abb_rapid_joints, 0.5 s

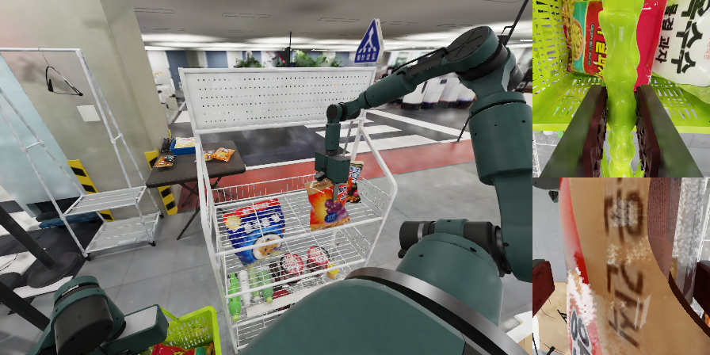R joints 54 49 86 79 -31 70 -79, 376 -550 1044, -17 8 -98, 89 -41 -19, 69. L joints -122 -102 156 -100 -29 121 118, 404 109 855, -1 0 -100, 31 95 0, 13. Base. Head -39 32. Camera 93 -34 1437, 67 -53 -51, -63 -78 -1
T_ROB_R: MoveAbsJ [53.7,49.3,85.5,79.1,-30.9,70.3,-78.8], vmax, fine, tool0;
T_ROB_R: g_MoveTo 68.9;
T_ROB_L: MoveAbsJ [-121.9,-101.6,156.1,-100.3,-29.2,121.1,118.0], vmax, fine, tool0;
T_ROB_L: g_MoveTo 12.6;
Set_base [0.0,0.0,0.0];
Set_head [-39.0,31.5];

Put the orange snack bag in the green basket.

T_ROB_R: MoveAbsJ [53.2,49.4,85.7,78.4,-30.8,70.5,-79.0], vmax, fine, tool0;
T_ROB_R: g_MoveTo 55.0;
T_ROB_L: MoveAbsJ [-122.2,-101.6,156.1,-100.4,-29.1,121.0,118.1], vmax, fine, tool0;
T_ROB_L: g_MoveTo 0.0;
Set_head [-38.9,31.6];
